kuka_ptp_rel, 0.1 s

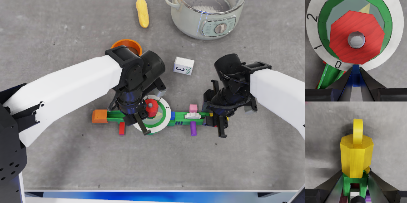R joints 18 103 67 -46 -15 107, 311 -154 25, -1 27 -96, -100 -2 0, 30. L joints -43 112 91 -67 -1 19, 281 53 71, -1 -1 -100, -87 -49 1, 9. Camera 4 -1 706, 46 0 -89, 3 -100 2

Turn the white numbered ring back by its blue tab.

R: GRIP(0.0)
L: PTP_REL {A1 0.15, A2 0.03, A3 0.08, A4 -0.26, A5 0.39, A6 0.15}
L: GRIP(22.4)
